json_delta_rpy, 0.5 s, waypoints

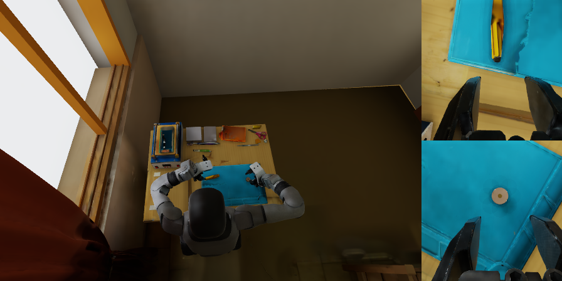R 229 -247 81, 37 22 -90, 49 -87 -1, 45. L 264 25 88, 7 -35 -94, -98 -20 0, 39. Camera -141 3 1169, 49 -3 -87, -6 -100 0

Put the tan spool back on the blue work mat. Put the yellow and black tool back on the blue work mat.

{"right": {"position": {"x": 8.7, "y": 4.9, "z": 8.0}, "rotation": {"roll": 0.9, "pitch": -2.4, "yaw": 0.2}}, "left": {"position": {"x": -3.4, "y": -0.4, "z": 9.1}, "rotation": {"roll": -1.1, "pitch": -0.1, "yaw": -0.7}, "grip": 0.49}}
